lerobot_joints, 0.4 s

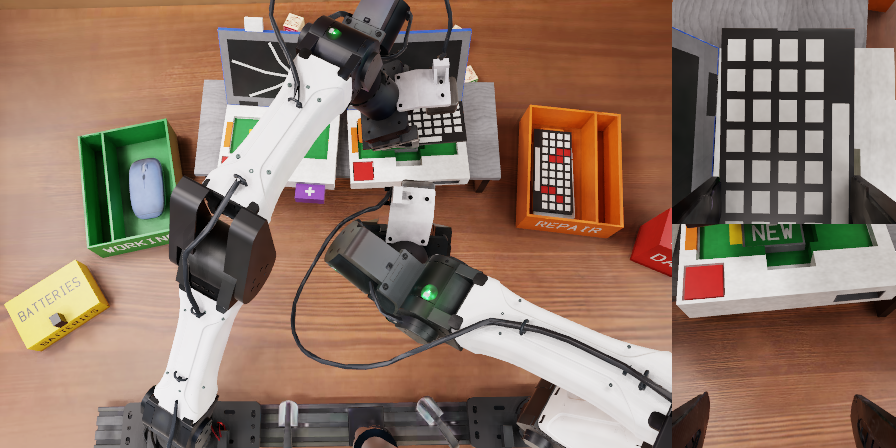R joints 55 81 52 -38 38 51, 260 -58 153, 69 -8 -72, -10 -100 2, 70. L joints -31 133 129 -67 24 54, 419 -74 160, 5 -52 -85, -100 -3 -5, 64. Camera 24 27 902, 31 1 -95, -2 -100 -2
{"right_j1.pos": 55.2, "right_j2.pos": 80.5, "right_j3.pos": 52.4, "right_j4.pos": -37.5, "right_j5.pos": 38.1, "right_j6.pos": 51.3, "right_grip.pos": 74, "left_j1.pos": -30.8, "left_j2.pos": 133.3, "left_j3.pos": 129.1, "left_j4.pos": -66.6, "left_j5.pos": 23.9, "left_j6.pos": 53.8, "left_grip.pos": 67}

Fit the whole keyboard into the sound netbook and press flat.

{"right_j1.pos": 55.3, "right_j2.pos": 80.4, "right_j3.pos": 52.4, "right_j4.pos": -37.5, "right_j5.pos": 38.1, "right_j6.pos": 51.4, "right_grip.pos": 74, "left_j1.pos": -31.0, "left_j2.pos": 132.7, "left_j3.pos": 126.1, "left_j4.pos": -63.6, "left_j5.pos": 24.0, "left_j6.pos": 53.7, "left_grip.pos": 25}
